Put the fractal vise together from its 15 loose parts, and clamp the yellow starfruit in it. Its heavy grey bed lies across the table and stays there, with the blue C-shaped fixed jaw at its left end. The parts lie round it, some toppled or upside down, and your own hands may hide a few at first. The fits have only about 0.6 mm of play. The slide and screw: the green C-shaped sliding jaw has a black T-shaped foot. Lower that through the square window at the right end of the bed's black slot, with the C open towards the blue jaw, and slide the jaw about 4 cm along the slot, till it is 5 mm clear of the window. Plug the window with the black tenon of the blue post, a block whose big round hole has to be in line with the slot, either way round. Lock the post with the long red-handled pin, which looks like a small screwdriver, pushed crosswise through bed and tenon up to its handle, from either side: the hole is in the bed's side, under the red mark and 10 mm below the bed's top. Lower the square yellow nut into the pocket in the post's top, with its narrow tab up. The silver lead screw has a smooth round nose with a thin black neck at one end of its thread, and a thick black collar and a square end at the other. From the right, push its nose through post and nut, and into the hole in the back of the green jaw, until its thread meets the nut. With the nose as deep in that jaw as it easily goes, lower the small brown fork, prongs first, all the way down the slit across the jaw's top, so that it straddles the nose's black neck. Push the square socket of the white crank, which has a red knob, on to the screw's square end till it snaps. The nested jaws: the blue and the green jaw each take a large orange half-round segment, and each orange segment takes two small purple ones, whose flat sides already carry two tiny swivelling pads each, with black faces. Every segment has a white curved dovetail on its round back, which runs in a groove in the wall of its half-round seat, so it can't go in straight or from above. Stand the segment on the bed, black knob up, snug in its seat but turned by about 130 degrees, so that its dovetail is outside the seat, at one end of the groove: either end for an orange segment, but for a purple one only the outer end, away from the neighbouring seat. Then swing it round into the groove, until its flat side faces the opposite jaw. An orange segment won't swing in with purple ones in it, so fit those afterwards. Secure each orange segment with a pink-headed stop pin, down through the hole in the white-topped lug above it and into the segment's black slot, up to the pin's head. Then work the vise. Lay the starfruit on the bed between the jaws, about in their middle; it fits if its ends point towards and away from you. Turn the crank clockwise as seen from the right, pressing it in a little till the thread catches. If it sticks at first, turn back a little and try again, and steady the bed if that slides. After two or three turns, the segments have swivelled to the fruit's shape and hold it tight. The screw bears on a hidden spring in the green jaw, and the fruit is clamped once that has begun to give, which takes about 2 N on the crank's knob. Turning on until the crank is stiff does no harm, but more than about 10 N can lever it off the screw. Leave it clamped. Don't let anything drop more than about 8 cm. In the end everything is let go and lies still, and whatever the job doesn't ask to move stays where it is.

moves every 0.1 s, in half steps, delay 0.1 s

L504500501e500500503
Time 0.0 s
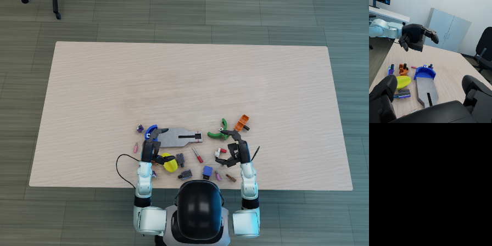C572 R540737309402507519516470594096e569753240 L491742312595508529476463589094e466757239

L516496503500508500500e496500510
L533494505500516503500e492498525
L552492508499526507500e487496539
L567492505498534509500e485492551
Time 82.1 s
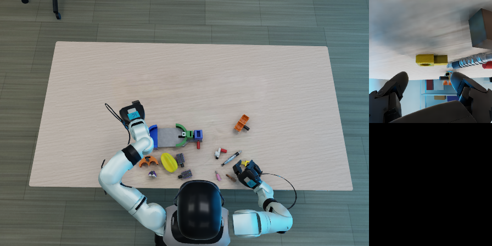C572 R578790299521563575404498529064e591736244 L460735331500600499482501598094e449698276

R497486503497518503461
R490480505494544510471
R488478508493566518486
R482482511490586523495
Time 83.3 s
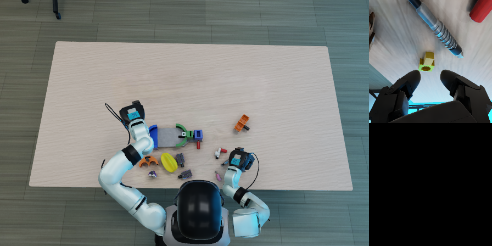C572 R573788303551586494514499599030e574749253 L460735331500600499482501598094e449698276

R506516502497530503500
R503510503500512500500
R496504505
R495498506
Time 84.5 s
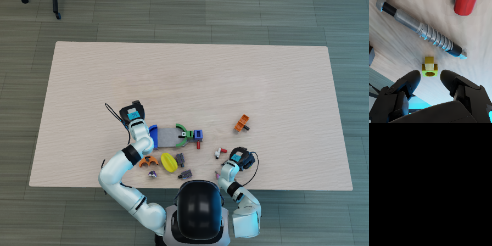C572 R574790303548586486528500596030e568751256 L460735331500600499482501598094e449698276

hold
hold
hold
hold
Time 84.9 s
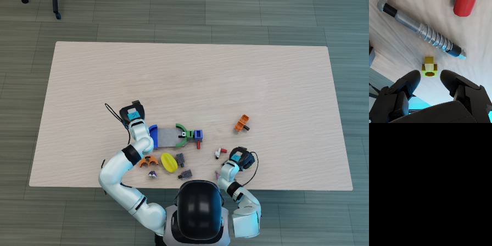C572 R574790303548586486527500596030e568751256 L460735331500600499482501598094e449698276

R502506501
R503510500
R505516497
R508520494
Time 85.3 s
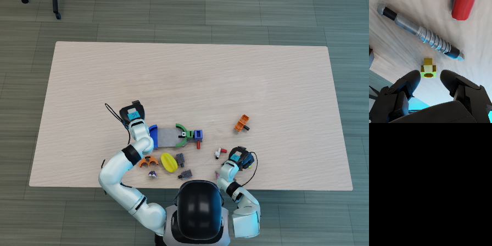C572 R574791304548587488526499596030e568751256 L460735331500600499482501598094e449698276

R508518494
R508518494
R508518494
R507516492
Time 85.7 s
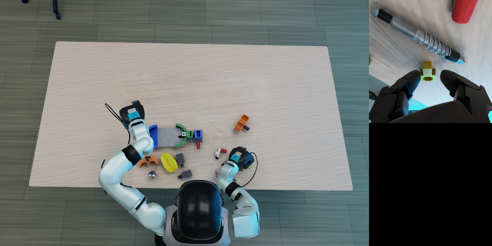C572 R574793304548587488526498596030e566752256 L460735331500600499482501598094e449698276

R509516492
R508516494
R507516492
R507516492
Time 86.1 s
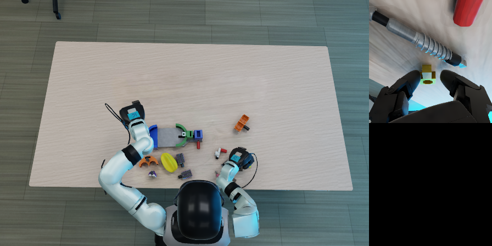C572 R575794304548587488526498596030e565752255 L460735331500600499482501598094e449698276

R505510494
R504508493
R504506493497502500471
R505504494497502500471
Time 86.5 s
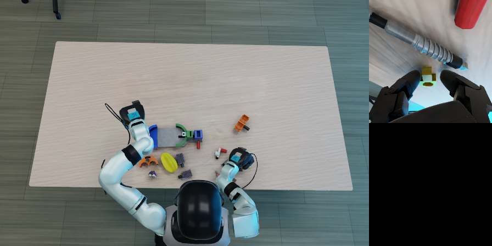C572 R575795304548587488527499596025e564752255 L460735331500600499482501598094e449698276

R504506493497502500482
R502504494497500500489
R502504494497500500489
R501504496497500500489
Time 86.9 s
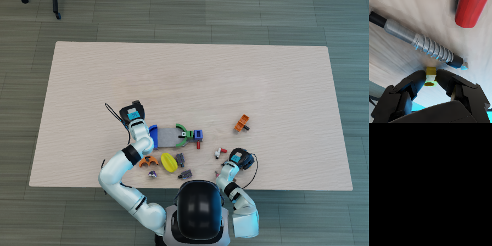C572 R575795304549586488527499596013e565752255 L460735331500600499482501598094e449698276

R501504496
R500504497
hold
R500500500
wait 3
R500500497
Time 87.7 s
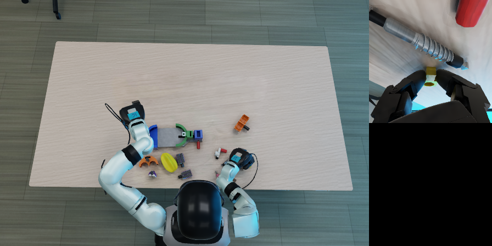C572 R575795304549586488527499596013e565752255 L460735331500600499482501598094e449698276

R500498494
R500498494
R498500496
hold
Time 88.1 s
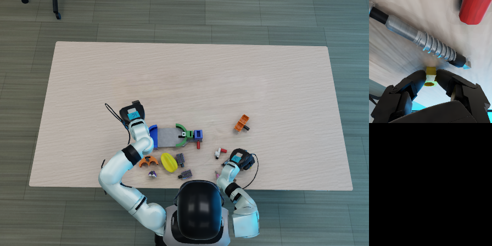C572 R576795303548587486527500596013e565752255 L460735331500600499482501598094e449698276

hold
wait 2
R498496499
R500494500
R497480503502500501490
